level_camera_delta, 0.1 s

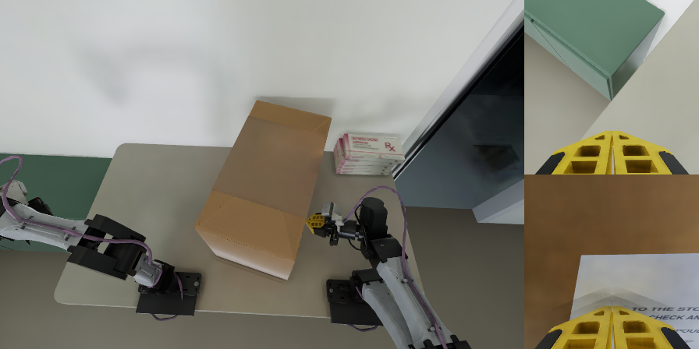R 151 737 285, -92 27 28, 29 1 96, 0. L -632 682 291, -38 77 50, 80 0 61, 0. Camera 938, 1 85 53, 100 -1 0

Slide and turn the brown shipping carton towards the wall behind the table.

R488493507501504502500 L496495502503500501500
